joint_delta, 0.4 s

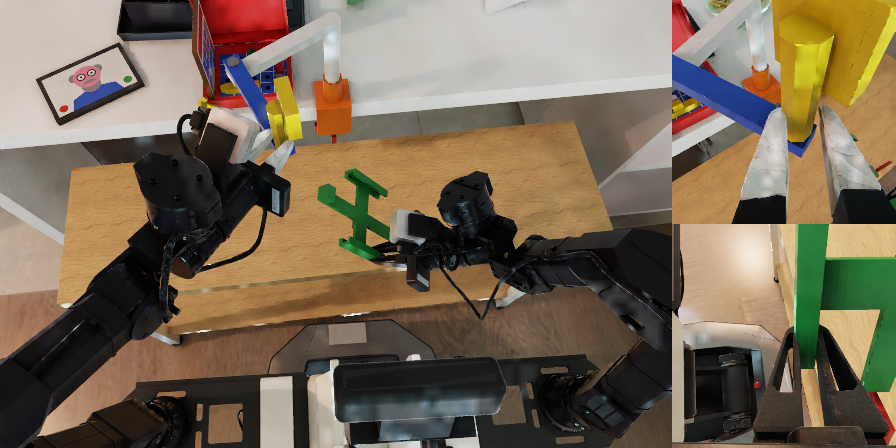R joints 37 107 -37 -28 37 -26, 235 -26 4, 12 83 -54, 99 -14 -1, 12. L joints -35 86 -56 -13 3 -3, 316 105 224, 83 -51 -24, -52 -85 -1, 20. Camera 6 55 705, 38 -3 -93, -6 -100 0

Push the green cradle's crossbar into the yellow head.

R452508437358621648488 L500500500500500500480
